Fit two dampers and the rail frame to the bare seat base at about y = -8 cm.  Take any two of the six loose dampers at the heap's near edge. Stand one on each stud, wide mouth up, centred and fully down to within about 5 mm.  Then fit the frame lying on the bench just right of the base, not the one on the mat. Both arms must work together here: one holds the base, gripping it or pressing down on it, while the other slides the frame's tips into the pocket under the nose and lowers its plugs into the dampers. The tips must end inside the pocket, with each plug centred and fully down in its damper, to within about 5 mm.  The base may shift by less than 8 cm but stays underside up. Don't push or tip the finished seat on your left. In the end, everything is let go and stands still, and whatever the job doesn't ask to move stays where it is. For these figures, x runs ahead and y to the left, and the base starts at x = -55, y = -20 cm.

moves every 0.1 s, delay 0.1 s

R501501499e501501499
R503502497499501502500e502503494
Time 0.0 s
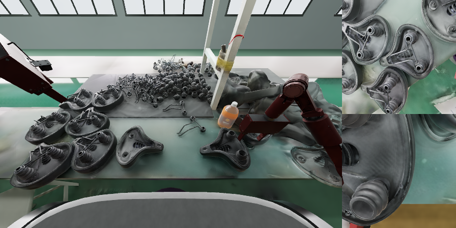C547 R602633331499600499600501499093e662606283 L403557332499595532573523435092e341548303 E500547

R508504494498504503500e505505487
R513506491498505504500e509506479
R517508488497507505500e512506472
R523508484497509505500e514506465
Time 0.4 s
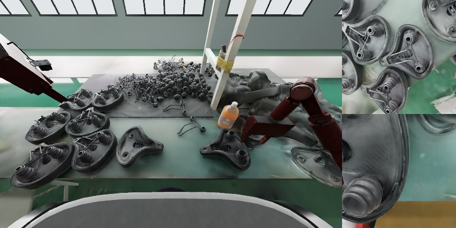C547 R606635327494600497600506493093e665607276 L403557332499595532573523435092e341548303 E500547

R528507481497510505500e516504459
R533505479497511505500e517499454
R538503476497512504500e519494450
R541499475498512503500e519487448
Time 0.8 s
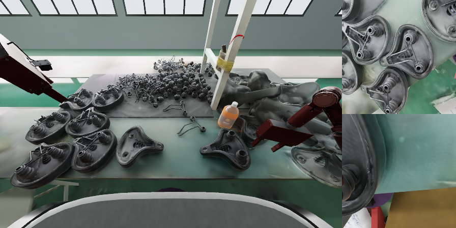C547 R619637319486599495596512476093e672607258 L403557332499595532573523435092e341548303 E500547

R545495473498512501500e519480447
R547489474499512499500e518471449
R548482476499511498500e518462451
R545476479500510496500e516455459
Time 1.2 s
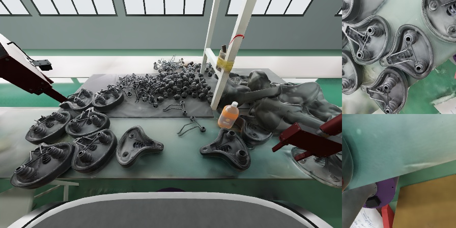C547 R638633309484599497590513459093e680597237 L404557332499595532573523435092e341548304 E500547

R543469483501508494500e513447464
R537464488500505493500e511441474
R529460496501503492500e508438485
R522455505502500491500e504436494
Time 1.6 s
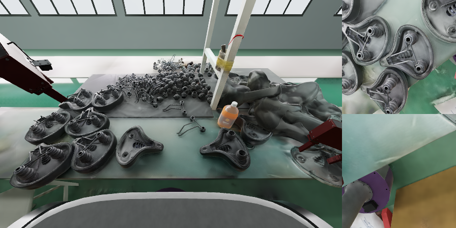C547 R655619303493600499587506450093e685574224 L404557332499595532573523435092e341548303 E500547

R511455513502497492500e501438507
R498461519500494493500e498441518
R487464526500492493500e495443528
R477470530500490495500e492450535
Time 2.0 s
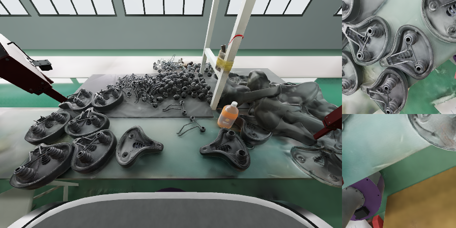C547 R657600310505600502589497455093e686548227 L404557332499595532573523435092e341548303 E500547

R468477532500488497500e490458540
R460483534499487498500e488465545
R454489532498487499500e486472549
R451495530499487501500e485480548
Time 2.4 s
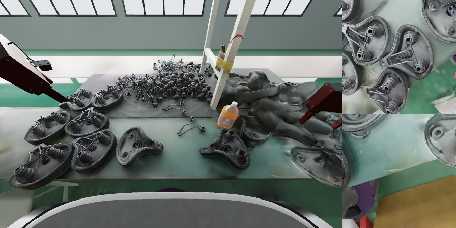C546 R642590324509600503596493472093e681530245 L404557332499595532573523435092e341548303 E500547

R449500526498487502500e485487546
R450503521497488503500e485492544
R454504517498490504500e486497537
R461506512498492504500e488501530
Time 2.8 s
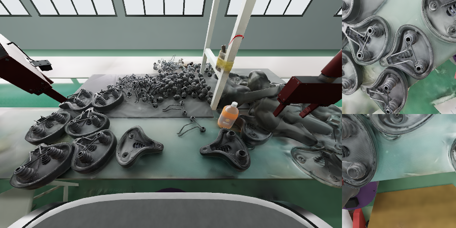C546 R621590334505600502599496490093e675524263 L403557332499595532573523435092e341548303 E500547

R468505508498493503500e490502525
R477504505499495502500e493502518
R488503503e496502509
R497501501e499501503
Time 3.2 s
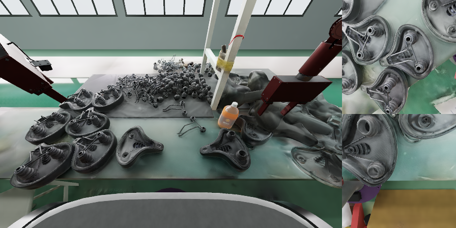C546 R608591337501600500600499499093e671525273 L404557332499595532573523435092e341548303 E500547

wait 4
B500505505
B501510511
B501514516
B502518519
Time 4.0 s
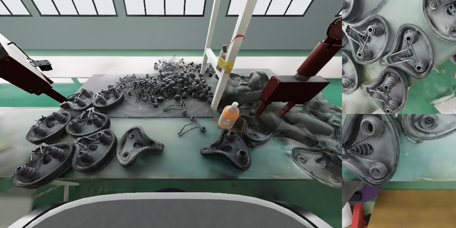C546 R607591338500600500600500500093e670525275 L403557332499595532573523436092e340548303 E500547

B502519521
B503519521
B503519521
B503519521
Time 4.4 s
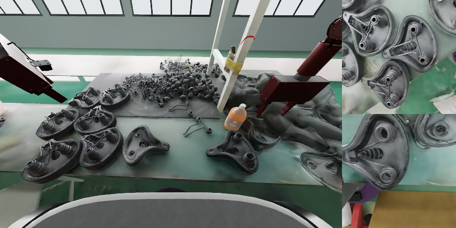C546 R605591339500600500600500500093e669524275 L401557332499595532573523436092e339548303 E500547

B503519521
B503519521
B503519521
B503519521
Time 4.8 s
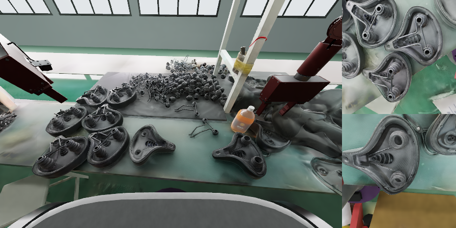C546 R606592338500600500600500500093e669526275 L402558331498595532573523436092e339549302 E500547

B503519521
B504519521
B504519521
B504519521
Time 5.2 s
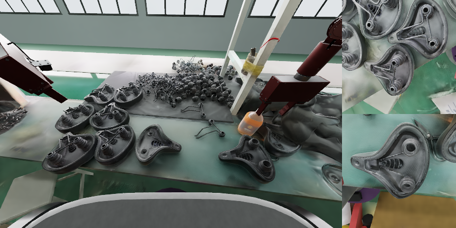C546 R607591337500600500600500500093e671524274 L403556329498595532573523436092e341548300 E500547

B503519521
B503519521
B503519521
B503520521
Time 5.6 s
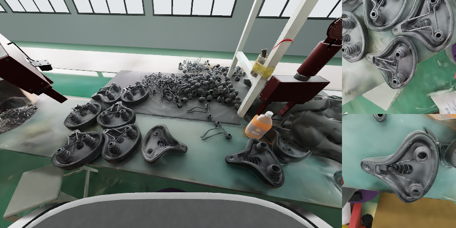C546 R604589336500600500600500498093e667523272 L400555333499595532572523435092e337546305 E500547

B503520521
B502520521
B502519521
B502519521
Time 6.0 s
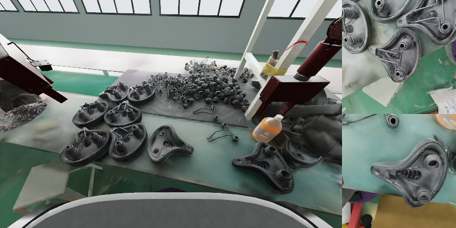C546 R607594334500600500600500500093e671527271 L403560327498595532573523436092e341551298 E500547

B501519521
B501515515
B500510510
B500506505
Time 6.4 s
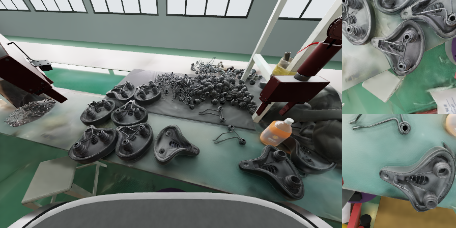C546 R607594339500600500600500500093e671527275 L403560332498595532573523436092e341551303 E500547

hold
hold
hold
hold
R501502506501500500490 L503502502499498500500
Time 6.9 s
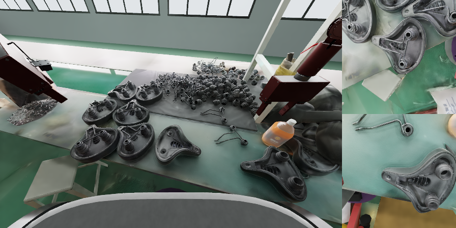C546 R607590337500600500600500500093e670523274 L403556330499595532573523436092e340546302 E500547

R502505512503500500490 L507504503499495499500
R504509522507502500486 L514507506497491498492e500484496
R506512531510503500488 L519510510496488498492e502479497
R508517543513503499486 L525512513495483498493
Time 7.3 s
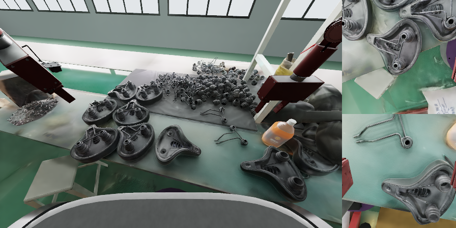C546 R607592345500600508600500499076e670524275 L407559333497596528580519443087e342544302 E500547

R510521552515504499489 L531516516494479497495
R512523554516504499495 L535518517493478496494
R512524553515503499500 L536518517492477496495e523486513
R513526551513503499500 L536519517492477496494e523485512
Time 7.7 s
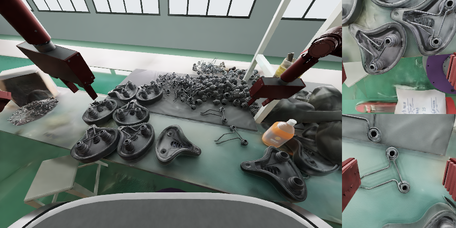C546 R611601367502595530600500493064e670527277 L420565339496598517595509470078e350539308 E500547

R513529549511503499500 L535519517493477496495
R515531545508502499500 L535518517493478497494
R515533544507501499500 L536519517493477497495
R515533542506501500500 L536518517493477496494
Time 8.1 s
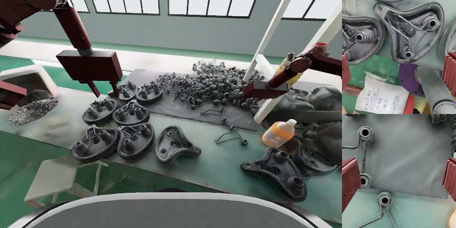C546 R618613388505589545599500489064e669532282 L436573347498600505600502505071e361536314 E500547

R516534540505502500500 L536518517493477496495
R516535539505502499500 L537519518492477496494
R514533538504501499500 L536519517492478496495
R512528532503501499500 L535519517493478496500
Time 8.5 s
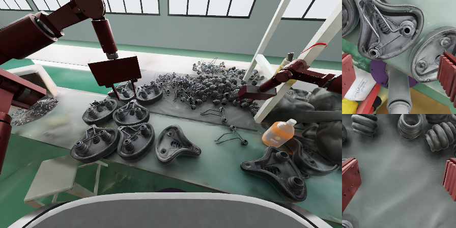C546 R625628406506585552599501487064e665539290 L451581355505600494592498540063e373537320 E500547

R509523526503501499500 L534518516493478496500
R505515518 L529515513494482497500
R504510511501500500500 L524512511495486498500
R502504505 L516508508497490498500
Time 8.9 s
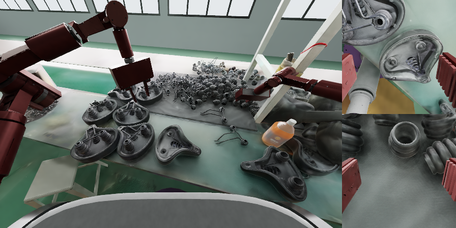C546 R629636415508583555599500486064e662544296 L464588361513598487575499566062e383539323 E500547

R500501501 L510505504498494499500
L505502502
hold
hold
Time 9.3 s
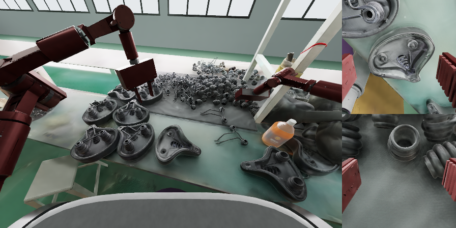C546 R629637416508583555599500486064e661545297 L468590363515598485570500571062e386540324 E500547

hold
R501505505500505500500
R501509509500511500500
R501517515500518500494
R501524521501524499494
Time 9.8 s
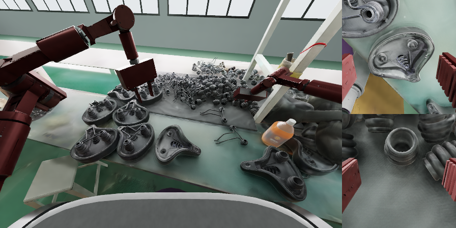C546 R629639420514583554596501473062e657546301 L468590363515598485570500571062e386540324 E500547

R501525520500518499500
R501524517499511499500
R504521513500506500500
R504519511
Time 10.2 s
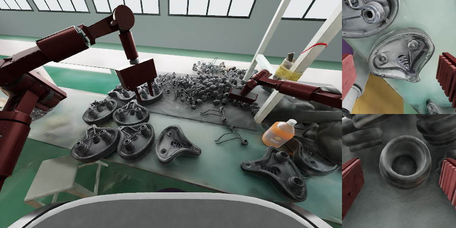C546 R631649428527583549587500451059e644552312 L468590363515598485570500572062e386540324 E500547

R504514508
R503510505
R503507502499500500467
R502501500500500500467
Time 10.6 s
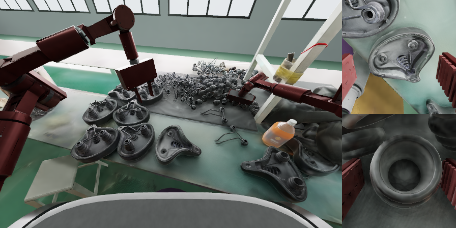C546 R631654431527583549587501451054e641556315 L468590363515598485570500571062e386540324 E500547

R501501499500500500478
R501501499500500500479
R501501500500500500479
R501501500500500499479
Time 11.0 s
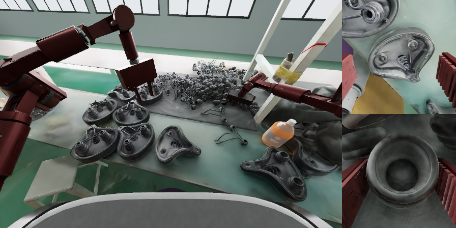C546 R630654432526583550587502451047e641556315 L468590363515598485570500572062e386540324 E500547

hold
hold
R501501499
hold
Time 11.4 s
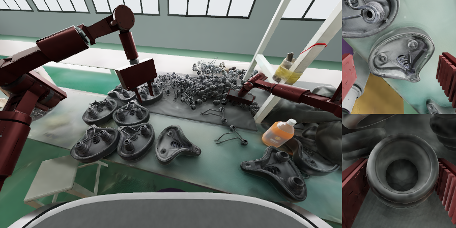C546 R630654432527583550587501451047e641556315 L468590363515598485570500572062e386540324 E500547

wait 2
R501497499
R501493497
R498486494
R496480493
R488473489
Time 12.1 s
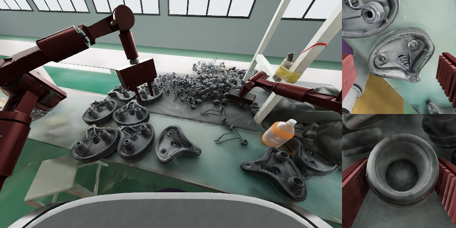C546 R631651429528583549587500451047e642553314 L468590363515598485570500572062e386540324 E500547

R481470484500500501490
R471468480500499502490
R465470477501499502490
R458471474501498502490
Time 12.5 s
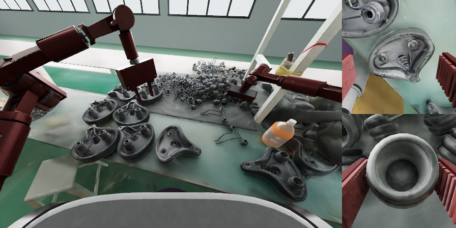C546 R621638422526583549587502451047e646545311 L468590363515598485570500572062e386540324 E500547

R453472473501498502490
R450476472501498502490
R449477471500498502490
R448482471500498502490
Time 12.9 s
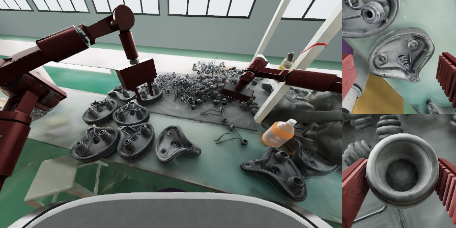C546 R602627409522583550588505452047e646537309 L468590363515598485570500572062e386540324 E500547

R447486471501498502490
R446492470501497502490
R446497469500497502490
R445500468500498502490
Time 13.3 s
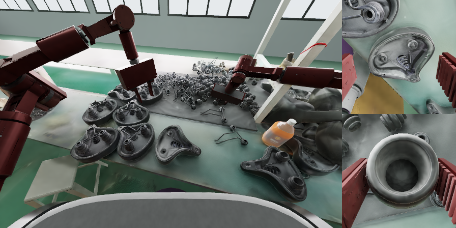C546 R579623396518584551589509455047e640532311 L468590363515598485570500572062e386540324 E500547

R446501469501498502490
R445501469501498502490
R445501469500498503490
R444501468500497503490
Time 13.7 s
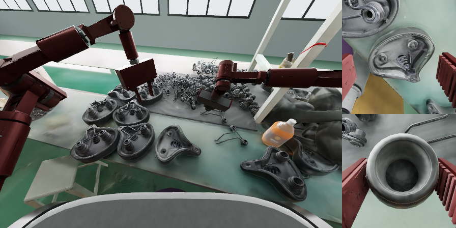C546 R556622383514584553589513456047e628530317 L468590363515598485570500572062e386540324 E500547

R445501467500497502490
R445502468501498502490
R444502468501498502490
R444502468500497502490
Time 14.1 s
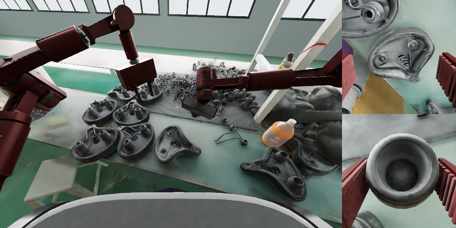C546 R533623369509584554590516459047e612531322 L468590363515598485570500572062e386540324 E500547

R446502469500497502490
R452507473
R457511476500498502490
R469517483
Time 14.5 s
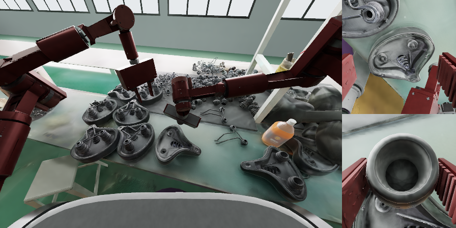C546 R511625357505584554590519462047e593533325 L468590363515598485570500572062e386540324 E500547

R477522489
R485522494
R492521497
R497515500
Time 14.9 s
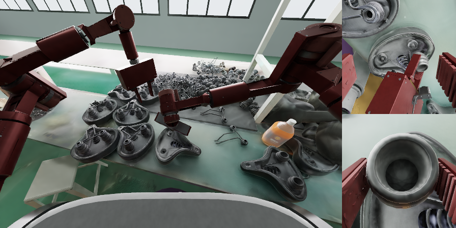C546 R502633352504584554591520463047e584538326 L468590363515598485570500572062e386540324 E500547

R498511500
R499505500
Re502506501
Re502505501
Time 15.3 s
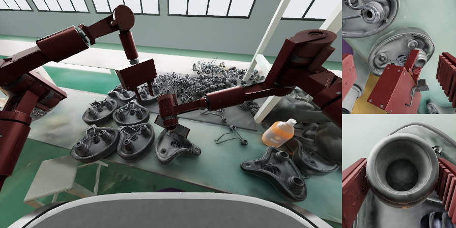C546 R501637352504584554591520463047e582541326 L468590363515598485570500572062e386540324 E500547

hold
hold
hold
R499503499501500501490
R498505499
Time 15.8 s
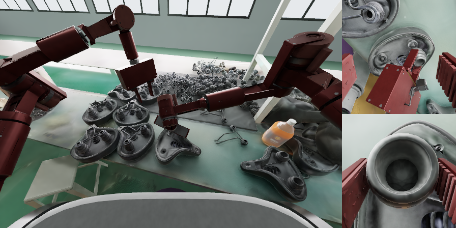C546 R501637352504584555591520463047e582542327 L468590363515598485570500572062e386540324 E500547

R497508499501500501490
R497510499501500502490
R498509499
R498508500
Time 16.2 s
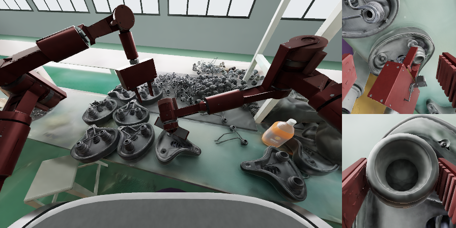C546 R500640353502583556590523463047e582545327 L468590363515598485570500572062e386540324 E500547

R498508500e499514502
R498508500e500515502
R499506500
R499504500
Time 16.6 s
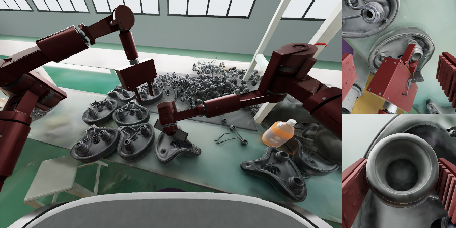C546 R499643352502583556590523463047e582548327 L468590363515598485570500572062e386540324 E500547

R500502500
hold
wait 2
R499502500
R499504500
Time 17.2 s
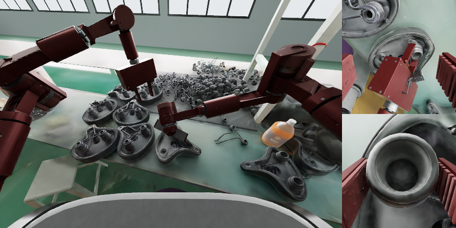C546 R499644352502583556590523463047e582549327 L468590363515598485570500572062e386540324 E500547

R500503500500500500517
R500501500500500500517
R500501500500500500507
hold
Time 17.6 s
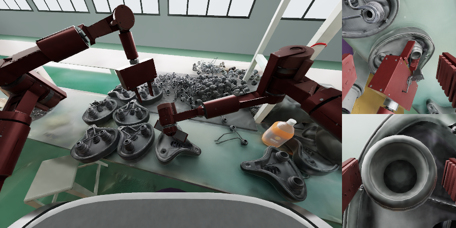C546 R499644352502583556590523463063e582549327 L468590363515598485570500572062e386540324 E500547

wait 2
R500497498
R500493496
R500487493
R499481490e502497500
R503477492e505495500
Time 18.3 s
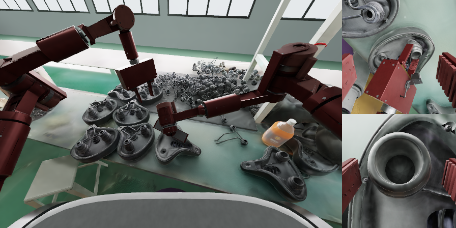C546 R499641350502583556590523463063e582548327 L468590363515598485570500572062e386540324 E500547

R508475494500500499500
R519476503502500498500
R527478512503499497500
R538483524503499496500
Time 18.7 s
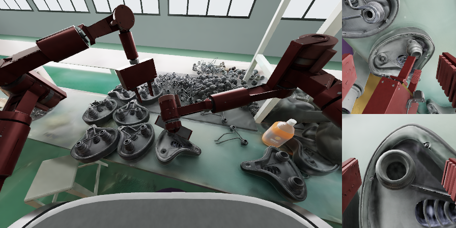C546 R504630349503582557591522464063e587543327 L468590363515598485570500572062e386540324 E500547

R546486532503499496500
R550487535504499496500
R550487536504499496500
R552487537504500496500
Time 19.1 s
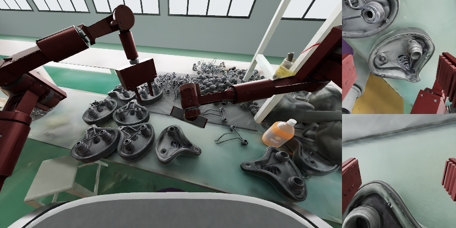C546 R523624362507579562593518467063e604536325 L468590363515598485570500572062e386540324 E500547

R552487537504500496500
R552487536504499495500
R551488536504499495500
R550490536504500496500
